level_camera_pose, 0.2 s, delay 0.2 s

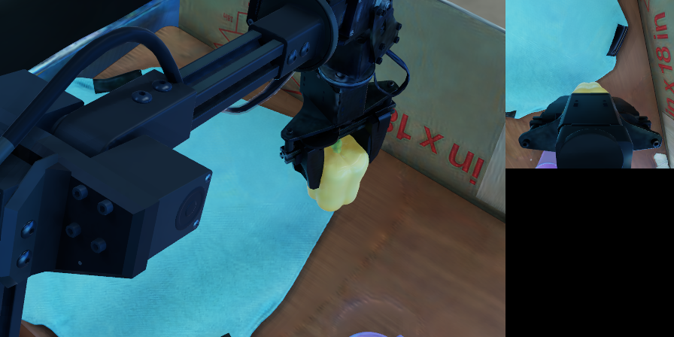R 65 493 420, 0 100 0, 85 0 53, 42. Camera 581, 0 77 64, 100 0 0
R516623355500600500585500553042

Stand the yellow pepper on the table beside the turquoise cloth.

R528625345499600500592501540030
